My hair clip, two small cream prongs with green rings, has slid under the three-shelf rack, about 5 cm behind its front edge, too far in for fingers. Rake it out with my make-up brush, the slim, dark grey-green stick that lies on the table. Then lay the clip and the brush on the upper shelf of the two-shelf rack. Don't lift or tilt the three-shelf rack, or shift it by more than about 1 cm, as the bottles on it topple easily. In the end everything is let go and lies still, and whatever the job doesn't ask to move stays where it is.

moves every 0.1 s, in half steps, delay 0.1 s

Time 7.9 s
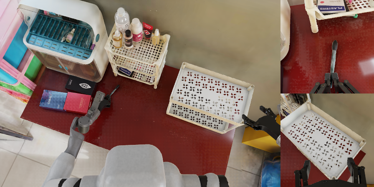C572 R600720301468560573592501540072e604723188 L449832356541551576588500452006e401770235

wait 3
L521500525
L541502546
L545500550503498500495
L543502550
L546506553
L541502546
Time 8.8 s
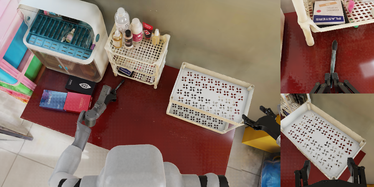C572 R600720301468560573592501540072e604723188 L458833367541550576588500453006e407773244

L539500545
L538504550
L545500557
L545500557
L547500548500502500495
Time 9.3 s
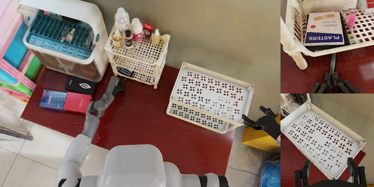C572 R600720301468560573592501540072e604723188 L470833380541550576588500453006e417773257

L547500541500506500495
L545500513502522501495
L541500488502534501495
L530502479500538500495
L522502479500538500495
